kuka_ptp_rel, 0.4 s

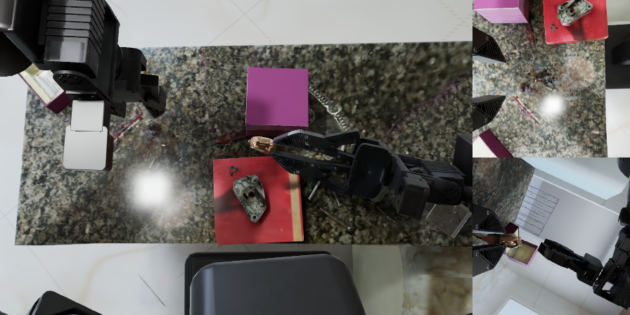R joints 64 -110 -25 -127 -28 -42 -9, 302 -29 173, 23 97 0, 87 -21 45, 15. L joints 40 129 57 -108 23 -43 -86, 356 186 215, 0 0 -100, 3 100 0, 43. Camera 152 8 886, 19 4 -98, 0 -100 -4

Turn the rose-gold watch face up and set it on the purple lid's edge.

R: PTP_REL {A1 -3.76, A2 9.59, A3 -7.34, A4 -3.36, A5 42.88, A6 13.50, A7 -13.18}
R: GRIP(0.0)
L: PTP_REL {A1 -1.95, A2 0.86, A3 -2.30, A4 0.38, A5 0.10, A6 -0.88, A7 1.53}
L: GRIP(43.5)
